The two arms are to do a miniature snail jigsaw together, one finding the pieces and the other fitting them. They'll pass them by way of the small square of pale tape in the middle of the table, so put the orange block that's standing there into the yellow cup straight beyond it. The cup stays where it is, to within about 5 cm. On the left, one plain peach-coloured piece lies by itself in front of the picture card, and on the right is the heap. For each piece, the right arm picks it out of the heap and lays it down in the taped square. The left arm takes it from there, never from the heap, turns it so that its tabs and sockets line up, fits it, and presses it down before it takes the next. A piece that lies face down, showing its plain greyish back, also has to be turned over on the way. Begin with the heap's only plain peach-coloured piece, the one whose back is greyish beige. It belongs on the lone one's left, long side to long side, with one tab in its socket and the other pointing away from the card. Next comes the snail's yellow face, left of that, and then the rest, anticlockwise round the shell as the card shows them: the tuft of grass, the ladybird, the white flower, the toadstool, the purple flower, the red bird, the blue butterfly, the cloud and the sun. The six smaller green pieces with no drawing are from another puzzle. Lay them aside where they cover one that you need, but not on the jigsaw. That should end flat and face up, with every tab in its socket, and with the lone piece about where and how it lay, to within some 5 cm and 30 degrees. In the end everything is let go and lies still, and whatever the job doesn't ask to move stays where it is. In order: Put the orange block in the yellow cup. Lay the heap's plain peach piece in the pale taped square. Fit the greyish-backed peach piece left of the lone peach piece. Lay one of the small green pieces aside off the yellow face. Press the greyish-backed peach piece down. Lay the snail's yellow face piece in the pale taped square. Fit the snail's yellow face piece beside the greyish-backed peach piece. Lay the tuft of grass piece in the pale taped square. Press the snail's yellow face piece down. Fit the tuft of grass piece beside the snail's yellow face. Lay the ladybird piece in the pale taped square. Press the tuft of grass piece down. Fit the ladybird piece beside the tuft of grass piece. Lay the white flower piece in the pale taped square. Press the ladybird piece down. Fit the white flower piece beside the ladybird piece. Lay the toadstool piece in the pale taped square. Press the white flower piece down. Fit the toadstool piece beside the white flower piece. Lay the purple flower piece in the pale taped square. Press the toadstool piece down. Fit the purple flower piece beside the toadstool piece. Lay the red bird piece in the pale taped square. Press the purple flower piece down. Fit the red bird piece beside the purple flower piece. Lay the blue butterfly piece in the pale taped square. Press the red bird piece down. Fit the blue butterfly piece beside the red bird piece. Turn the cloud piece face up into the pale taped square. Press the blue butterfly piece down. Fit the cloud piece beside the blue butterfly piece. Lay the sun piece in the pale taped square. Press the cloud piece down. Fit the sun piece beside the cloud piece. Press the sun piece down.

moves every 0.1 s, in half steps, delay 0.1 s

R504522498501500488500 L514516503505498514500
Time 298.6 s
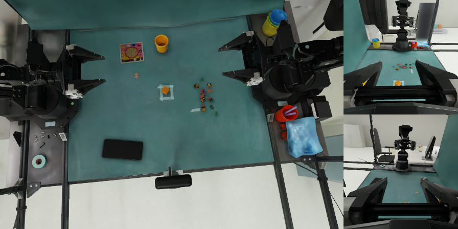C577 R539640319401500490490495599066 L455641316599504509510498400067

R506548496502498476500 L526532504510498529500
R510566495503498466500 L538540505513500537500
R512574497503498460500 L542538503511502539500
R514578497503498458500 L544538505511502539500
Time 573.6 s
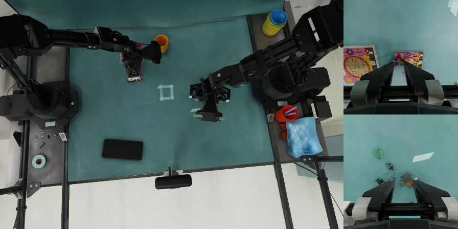C577 R540712312501600500401501513033 L465714348500600500509500400018

R490496501
R492496501
R492496501
R492496503
R492496503
R496498502
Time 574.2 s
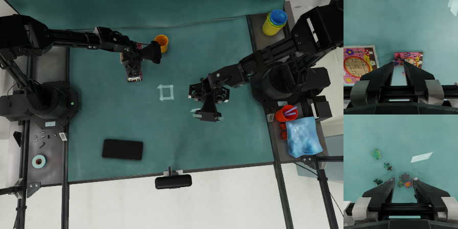C577 R539712312501600500401501513033 L465714348500600500509500400018

R496498500
hold
hold
R494506498500500504500
R490512499497500508500 L500500498
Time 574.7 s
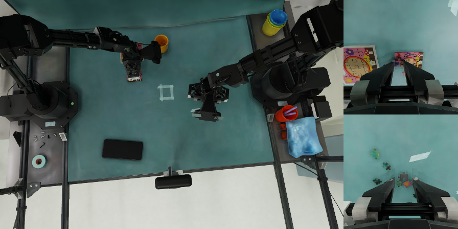C577 R538712312500600500401500513033 L465714348500600500509500400018

R494512500
R506512500500500500500
R516516503
R518516501501500492500
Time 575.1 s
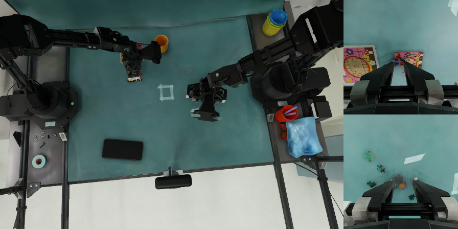C577 R536712312496600499401496513033 L465714348500600500510500400018

R516514501500500494500
R516512503500502494500
R516512503500502494500
R518516501501502492500
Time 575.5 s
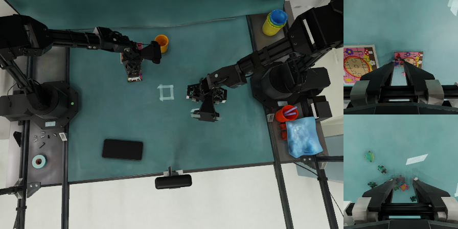C577 R537714312497600499401498513033 L465714347500600500510500400018

R516514501500500494500
R514508503
R514506501
R512506501
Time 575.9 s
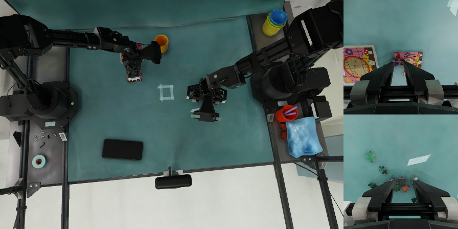C577 R537715312499600499401499513033 L465714347500600500509500400018

R512506503
R512506503
R510506501
R510504501
R508504501
R508504503
R508504503
R506502500
R506504500
R506504502
R504504502
R504504502
R504502502
R506502502
R506504500
R504504502
R506504500
R506502500
R506502500
R504502500
R500494500500500502500 L498500500500502500514
R496486498500500504500 L500500502500500500505
R492478499499500508500
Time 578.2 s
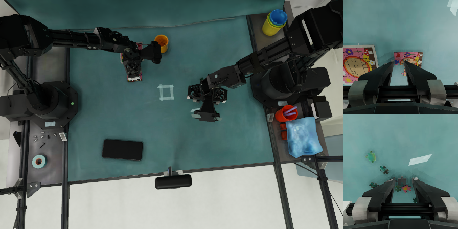C577 R538715312500600499401500513033 L465714347500600500509500400026

R486470497499500510500
R490474499499500508500
R496480500
R506488500500500498500
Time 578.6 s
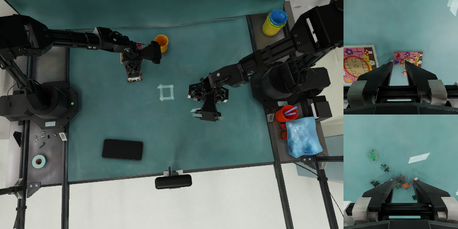C577 R538713312497600499401498513033 L465714347500600500509500400023

R510490501502498494500
R506490500
R496490500
R492492497
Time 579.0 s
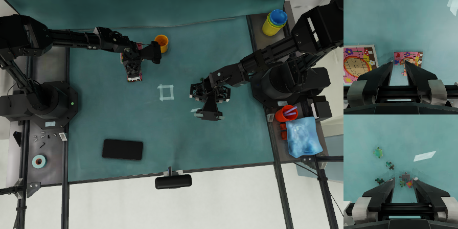C577 R541712313502600500401502512033 L465714347500600500509500400023

R492492495
R490490497
R492492497
R490492497
R492494497
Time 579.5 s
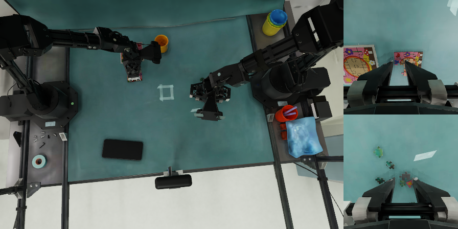C577 R541712313501600500401501512033 L465714347500600500509500400023

R494494498
R494494498
R496498498
R496498498
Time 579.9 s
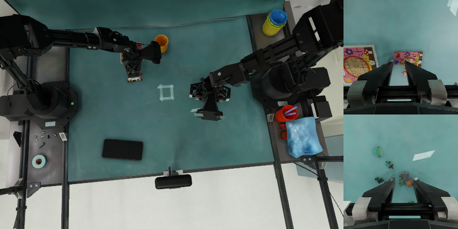C577 R540712313501600500401501512033 L465714347500600500509500400023

hold
hold
hold
hold
R498506498498500502500 L500500498500500500484
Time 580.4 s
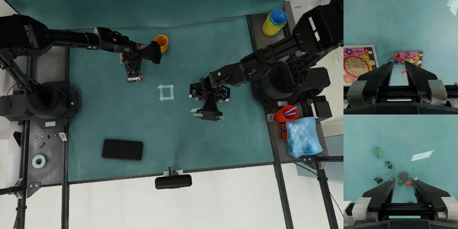C577 R540711313500600500401500512033 L465714347500600500509500400023

R494510500498502506500 L500500498500500500484
R494512500 L500500500500500500492
R500514502
R508518503
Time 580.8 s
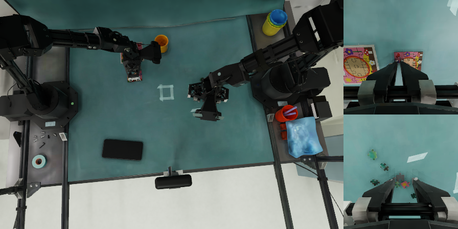C577 R537711312496600499401496513033 L465714347500600500509500400004

R514518505
R514518503 L496508498498500502500
R518520503501500492500 L496512498498500504500
R518522505501500492500 L496512498
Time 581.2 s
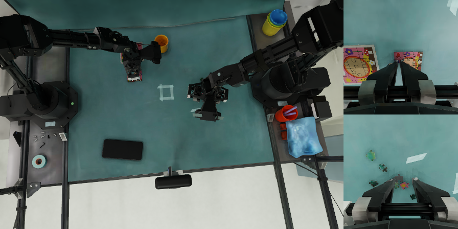C577 R537712312495600499401495513033 L464714347500600500509500400004

R518520505503500490500 L498510498
R520522506503502490500 L498508500
R518522505503500492500 L498508500
R516518503500500494500 L498506500
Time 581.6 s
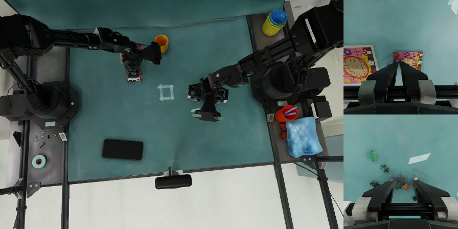C577 R538714312498600500401498513033 L464715347499600500509500400004

R514514503 L498506498
R514514503500500494500 L498506498
R514512503500500494500 L498506498
R512512505 L498506500
R514510503 L498506500
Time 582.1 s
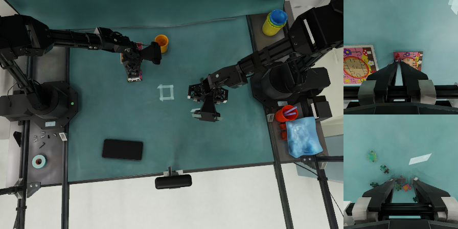C577 R538715312498600499401498513033 L464715347499600499509500400004

R512510505 L500506498
R508506503 L498506500
R504504502 L500506500
R504502502 L498506498
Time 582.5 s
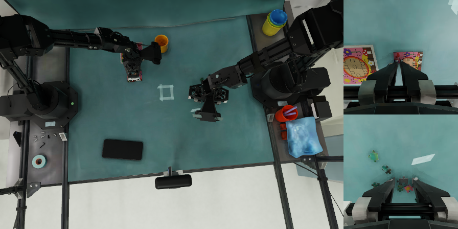C577 R539716313500600500401500513033 L464715347499600499509500400004

L498506498
R504502500 L498506498
R504504500 L498506500
L498506500
R504502502 L498506498
R504502502 L500506500
R504502502 L498506498
R504504502 L498506500
R504502502 L498506498
R502502502 L498506498
R504502502 L498506498
R504502502 L496508498
R504502500 L498506500
R504502502 L498506498
R504502502500500498486 L498506498
R504502500500500498486 L498506498
R504502502500500500492 L500504500
L498506498
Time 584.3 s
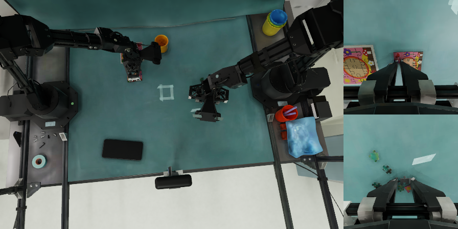C577 R540716313500600500401500513023 L464715347499600499509500400004

R504502500 L498506498
R502502502 L498506498
R498494502500500502506 L502498500500500498500
R492486499500500506500 L504490502502500496500
R490478499499500508500 L508482503502500494500
R486470497499500510500 L510474505505500492500
R494464500499500510500 L502472502505496490527
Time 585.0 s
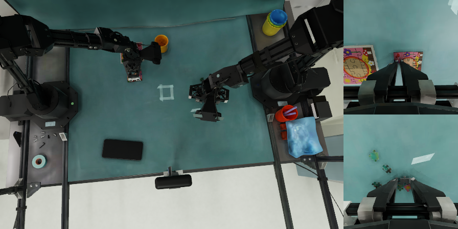C577 R539714312498600499401498513023 L464714347499600500509500400004

R508462503500500506500 L492472499505494488527
R508472503 L467478491505484484516
R502482500 L447482484506478480500
R498490500 L433482483508470475500
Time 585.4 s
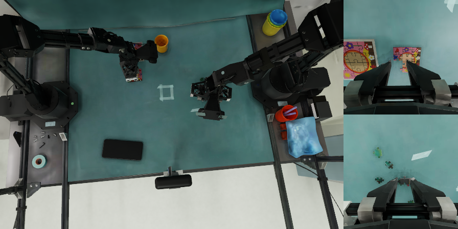C577 R540710313496600499401497513023 L462712346506600502513502401030

R496492500 L423482482508466473500
R496494500 L423484482506466472500
R496492500 L423488482506468472500
R496494500 L439492487504474478500
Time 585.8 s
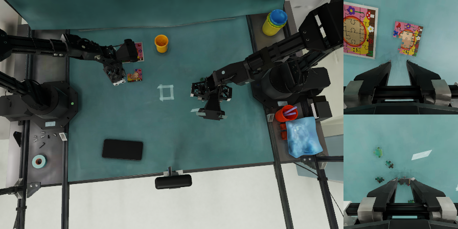C577 R540709313496600499401496513023 L448709342522597510533502406030

R496496500 L451494490503480484500
L470498496501486490500
L482502497500492496500
L490502499
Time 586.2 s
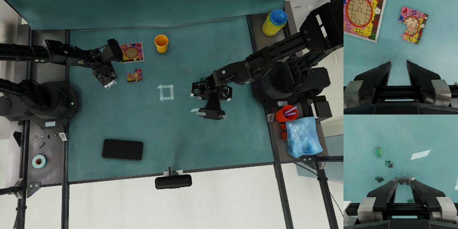C577 R540709313496600499401496513023 L443708341528595513540500409030

L492502499
L494502500
L494504500
L496502502
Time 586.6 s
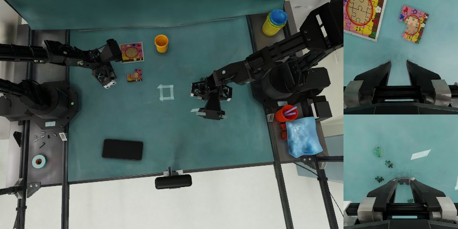C577 R540709313496600499401496513023 L442708341528595513541500409030

L496502502
hold
hold
hold
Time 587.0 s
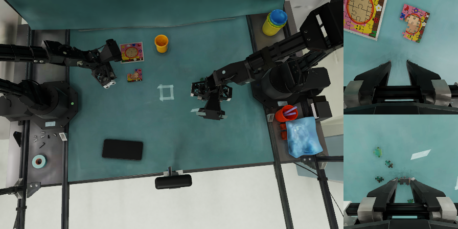C577 R540709313496600499401496513023 L442708341528595513542500409030

hold
R478502496
R454506495500502498500
R448514492
R450518492500502494500
R468522496
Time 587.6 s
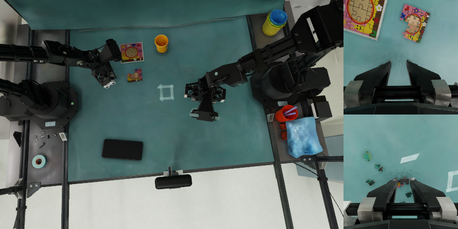C577 R533710311496600499401496513023 L442708341528595513542500409030

R484524499
R496522502
R500518502
R502514504500500498500
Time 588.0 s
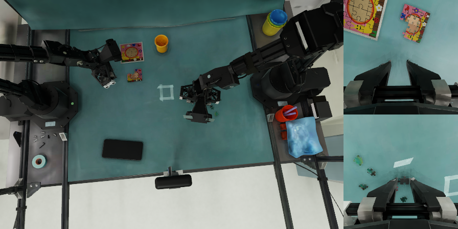C577 R530712311497600499401497513023 L442708341528595513542500409030

R504512504500500496500
R506514504
R506514504
R506514504500502494500
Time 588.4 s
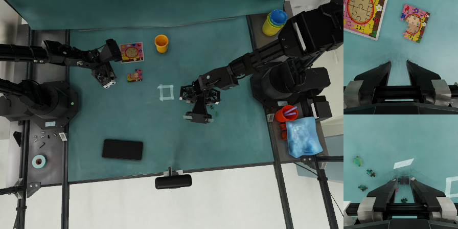C577 R530714311498600499401498514023 L442708341528595513542500409030

R506514504
R506512504
R502508504
R502508504
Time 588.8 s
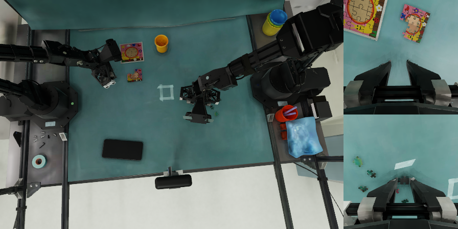C577 R531714311499600499401499514023 L442708341528595513542500409030

R502508504
R502504504
hold
hold
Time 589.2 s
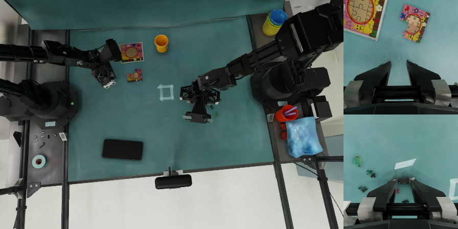C577 R531715311500600500401500514023 L442708341528595513542500409030

hold
R500502500500498500514
R500500500500500500509
hold
hold
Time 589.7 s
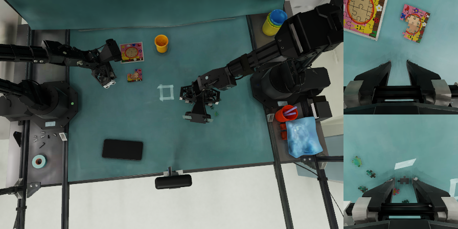C577 R531715311500600499401500514032 L442708341528595513542500409030

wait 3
R498492498500498502500
R494482498500500506500
R490474497499500508500
R486468499499500510500
R490474499499506508500
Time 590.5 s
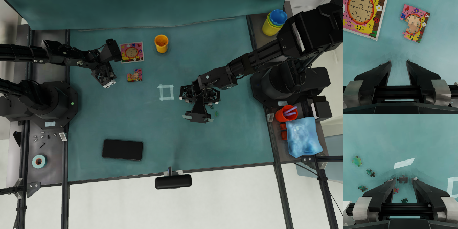C577 R530714311498600499401499514032 L442708341528595513542500409030

R492478499500514506500
R494484502500534502500
R494488502498548502500
R494490502498562502493
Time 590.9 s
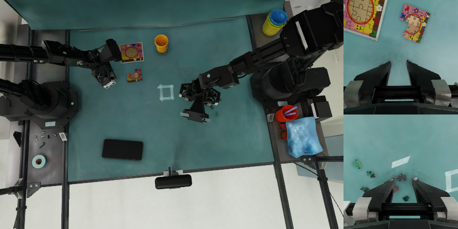C577 R530712311497600499405498532032 L442708341528595513542500409030

R494492502498574500493
R492492501498580500500
R494494504498580500500
R494498502498578498500
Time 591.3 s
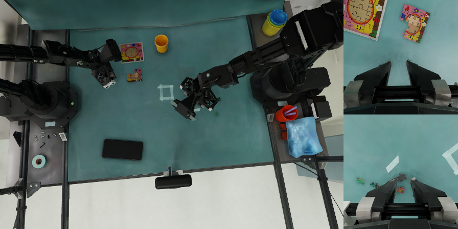C577 R529711311498600499427499569025 L442708341528595513542500409030

R494498502498580498500
R494500502500580498500
R496500502500580498500
R496500502500572498500
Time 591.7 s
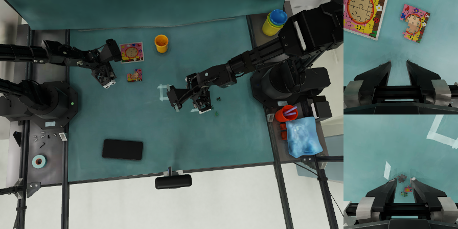C577 R529711312499600499478501597025 L442708341528595513542500409030

R494498504500562500500
R496500504500550500500
R496500502500540500500
R496498502502522500500
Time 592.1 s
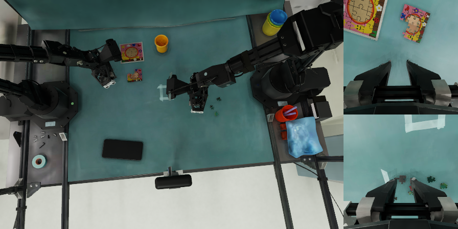C577 R529712312500600499512501599025 L442708341528595513542500409030

R496498500502508500500
R496498500
hold
R496498500
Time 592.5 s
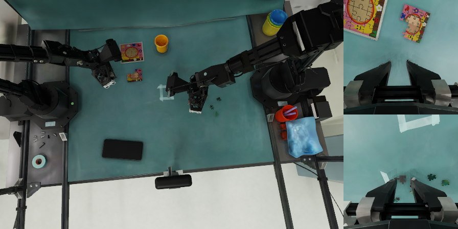C577 R529712312500600499515501599025 L442708341528595513542500409030

R496498500
hold
hold
hold
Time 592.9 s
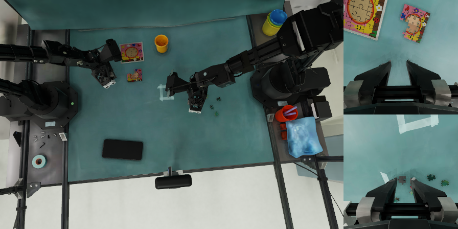C577 R528711312500600500516500599025 L442708341528595513542500409030

hold
R502500498497500486500
R502500498496498472500
R498498498495496465500
R498496502493498463500
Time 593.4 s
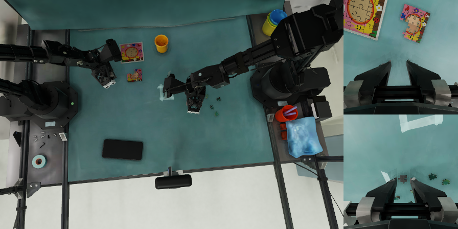C577 R528712312510599499515500599025 L442708341528595513542500409030

R498496502493500463500
R500494502493500463500
R500494502491498463500
R502494500491500461500
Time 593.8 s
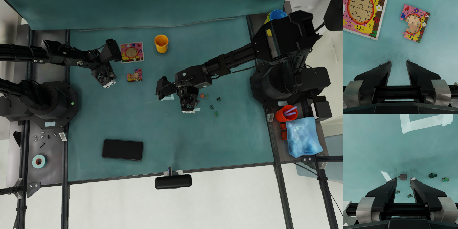C577 R528711311533594496514499599025 L442708341528595513542500409030

R500498502493502463500
R498496500493502465500
R498502502494500479500
R498508502495500490500
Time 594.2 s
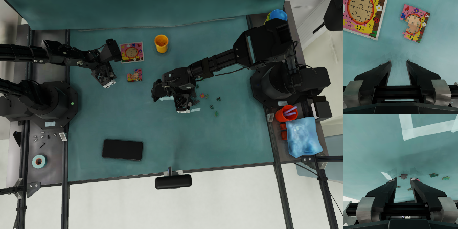C577 R528712311552585493514500599025 L442708341528595513542500409030

R500508502
R502504502
hold
R500496502
